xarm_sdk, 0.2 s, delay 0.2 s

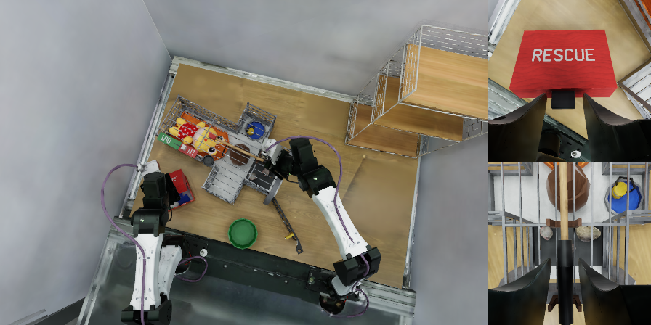R 373 38 160, 15 71 -69, 97 -23 -2, 34. L 189 378 146, 42 32 -85, 59 -81 -1, 45. Camera 172 93 1117, 19 4 -98, 23 -97 0
right.set_servo_cartesian([373.4, 38.1, 160.2, -178.6, -46.2, 75.8])
right.set_gripper_position(352)
left.set_servo_cartesian([189.2, 378.4, 145.6, -179.4, -32.0, 36.0])
left.set_gripper_position(468)

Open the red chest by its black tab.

right.set_servo_cartesian([373.5, 38.2, 160.2, -178.6, -46.2, 75.8])
right.set_gripper_position(358)
left.set_servo_cartesian([195.2, 381.8, 154.0, -179.8, -34.1, 36.2])
left.set_gripper_position(480)
